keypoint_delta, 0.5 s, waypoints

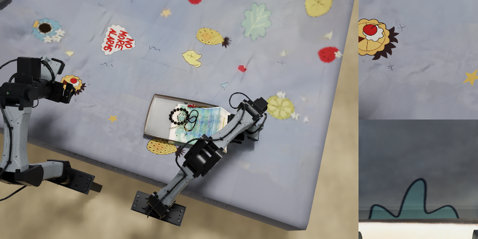R 208 1309 330, -19 98 -6, -16 -9 -98, 64. L -419 1050 435, 15 88 45, 95 -1 -30, 98. Camera 1366, 0 96 29, 100 0 0

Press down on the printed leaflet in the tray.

R504497497485498506483497497 L500500500504500499496500501
